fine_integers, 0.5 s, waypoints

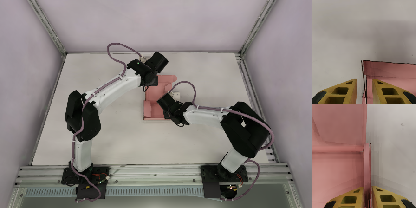R 310 -92 40, 58 0 -81, 2 -100 1, 7. L 409 43 170, 58 11 -81, 7 -99 -8, 15. Camera -112 -3 852, 49 -1 -87, -1 -100 0
31005,-9168,3987,29903,305,9578,662,40911,4305,16979,-28934,-653,-9368,1462

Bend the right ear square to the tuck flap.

30996,-9156,3993,29903,297,9581,364,41060,4462,15968,-29028,-500,-9090,1358
